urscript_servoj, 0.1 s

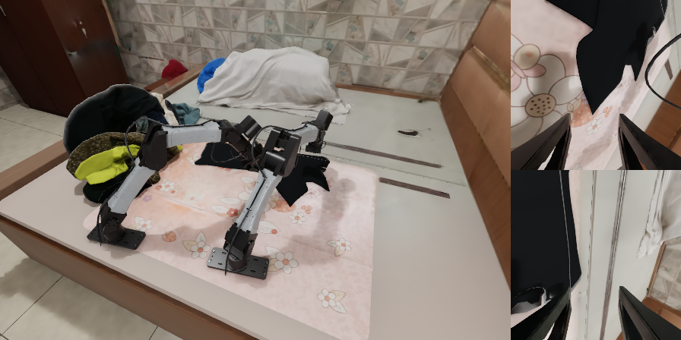R joints -23 136 119 -29 -16 -104, 595 -431 115, 72 -2 -69, 69 -3 72, 49. L joints -48 135 124 -44 13 -76, 371 -240 120, 21 -57 -79, 33 -72 61, 49. Camera -389 -376 757, 74 17 -65, 23 -97 0
servoj([-0.3969, 2.3725, 2.0833, -0.5088, -0.2707, -1.8195]) # right
rq_move(127) # right
servoj([-0.8382, 2.3641, 2.1707, -0.7628, 0.2249, -1.3215]) # left
rq_move(127) # left

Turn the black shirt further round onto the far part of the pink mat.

servoj([-0.3947, 2.3706, 2.0904, -0.5157, -0.2755, -1.8299]) # right
rq_move(124) # right
servoj([-0.8416, 2.3574, 2.1872, -0.7662, 0.2047, -1.3202]) # left
rq_move(124) # left
